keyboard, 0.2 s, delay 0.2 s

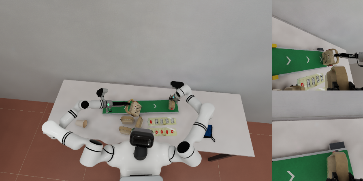R 292 1228 593, 4 96 27, 99 0 -14, 22. L -84 1059 480, 77 58 26, 63 -76 -16, 22. Camera 1398, -2 87 49, 100 2 0

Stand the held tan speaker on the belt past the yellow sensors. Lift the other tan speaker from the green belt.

R> x22 L> x22
